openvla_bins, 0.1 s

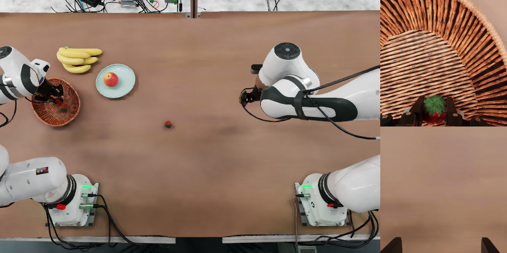R 273 -89 959, 1 34 94, 100 -1 -1, 89. L -650 -131 1116, 1 35 94, 91 -39 13, 28. Camera 1024, -1 -35 -94

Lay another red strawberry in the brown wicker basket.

128 128 128 128 128 128 255 128 128 128 128 128 128 2
